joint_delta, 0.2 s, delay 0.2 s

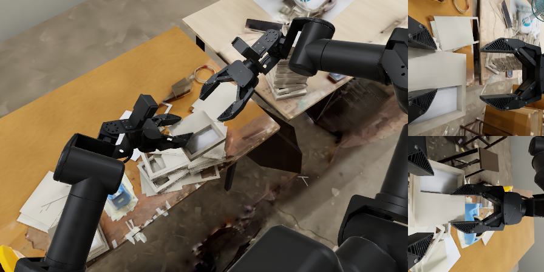R joints 48 -121 -27 -84 -81 -14 66, 501 -226 232, 4 84 -55, 100 -6 -2, 83. L joints -72 18 -61 -83 36 42 -53, 509 -145 196, -5 -83 -55, -100 6 1, 60. Camera 127 78 948, 38 -29 -88, -61 -79 0

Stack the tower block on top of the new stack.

R495533505593500477605501 L595643593278592630675459
